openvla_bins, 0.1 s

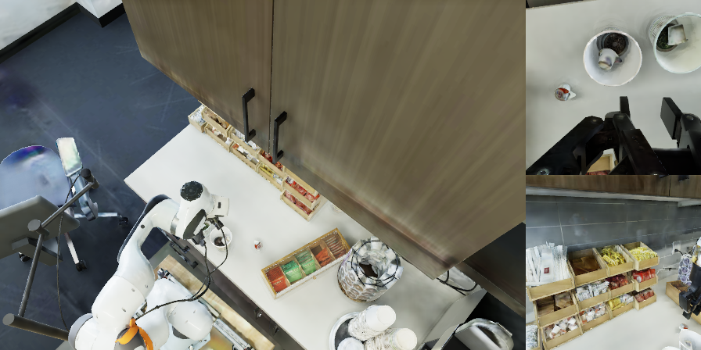R -183 170 1582, 9 36 93, -64 -69 33, 36. Camera 1722, 0 -46 -89

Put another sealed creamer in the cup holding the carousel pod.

128 128 128 128 128 128 104
